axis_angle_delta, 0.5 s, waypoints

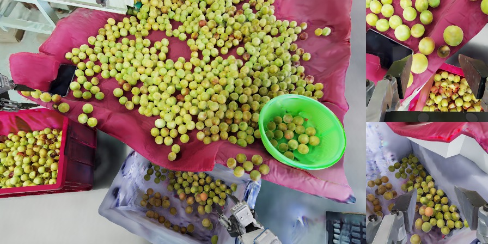R 312 -128 389, 47 49 -73, 72 -70 0, 47. L 493 544 471, 40 -35 -85, -80 -58 -15, 55. Camera 292 -17 1091, 33 9 -94, 21 -98 -1

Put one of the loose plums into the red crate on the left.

right position: 0.0 0.0 0.0; gripper: 4.7
left position: 1.3 4.2 -1.2; rotation: 0.60 0.56 -0.58 8.8; gripper: 4.8
